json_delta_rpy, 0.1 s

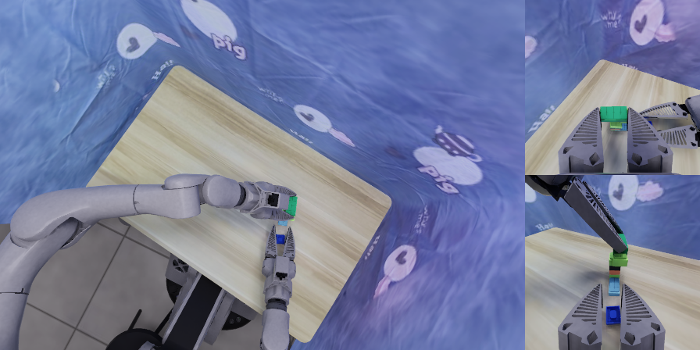R 463 -142 65, 75 24 -62, 31 -95 0, 44. L 549 -128 143, 19 -60 -78, -95 -31 1, 61. Camera 498 -51 1012, 11 5 -99, 43 -90 0

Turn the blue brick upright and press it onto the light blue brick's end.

{"right": {"position": {"x": 0.3, "y": 0.3, "z": -0.1}, "grip": 0.38}, "left": {"grip": 0.46}}
